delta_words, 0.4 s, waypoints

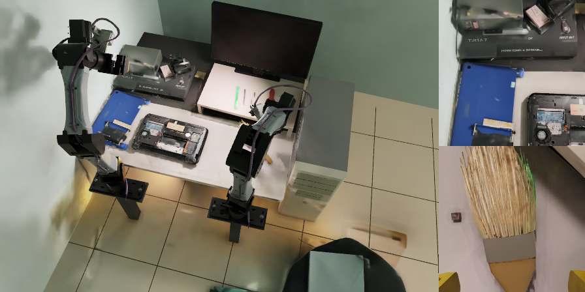R 154 1190 756, -24 92 31, 88 7 47, 61. L -365 909 854, 16 78 60, 97 -2 -23, 94. Camera 1284, 0 86 51, 100 0 0

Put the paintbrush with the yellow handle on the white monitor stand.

R left 5 down 28 near 6 tipaway 7 ccw 6 tipleft 1 open 1 L right 0 tipaway 0
